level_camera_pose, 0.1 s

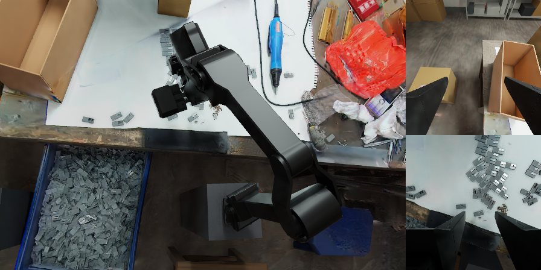R 99 696 254, -3 98 19, 92 -5 39, 45. L -398 511 321, -2 64 77, 100 1 2, 85. Camera 803, 17 96 22, 98 -18 0
R525674314497598519592495539045 L401628330498564577600501502085

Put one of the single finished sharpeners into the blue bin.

R518685309500600503589498546045
